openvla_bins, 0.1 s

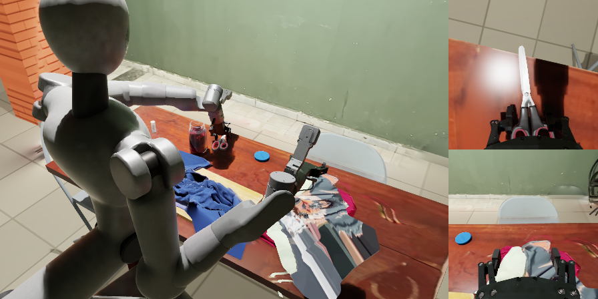R 247 38 1051, 47 -25 85, 87 30 -40, 70. L -10 -53 1541, 13 52 85, 96 15 -24, 43. Camera 891, 0 -81 -59

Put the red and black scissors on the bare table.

128 128 128 128 128 128 255 128 129 129 128 128 128 160
